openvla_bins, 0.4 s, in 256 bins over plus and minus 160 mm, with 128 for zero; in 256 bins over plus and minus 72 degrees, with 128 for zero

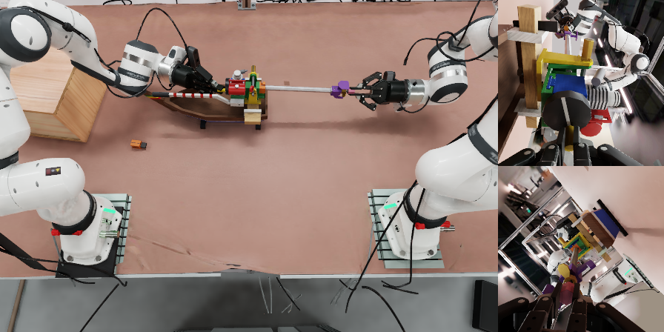R 362 -259 1045, -100 -1 -1, -1 92 40, 17. L -100 -262 1028, 89 38 -24, -1 -52 -86, 13. Camera 1027, 0 -37 -93

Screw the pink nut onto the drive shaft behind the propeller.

127 129 128 66 126 126 0 128 128 128 128 128 128 0
